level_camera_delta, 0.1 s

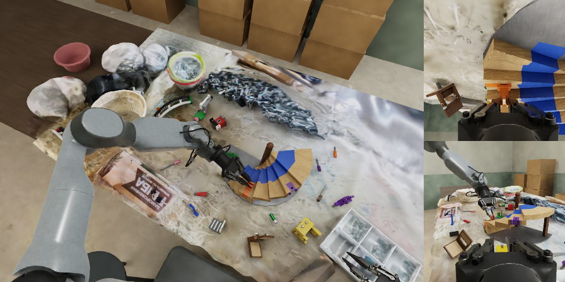R 386 781 95, -63 25 74, 76 -1 65, 23. L 143 876 354, 73 50 -46, 54 0 84, 15. Camera 949, 0 85 53, 100 0 0

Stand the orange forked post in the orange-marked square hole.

R500500500500500500501 L500506501499499500485
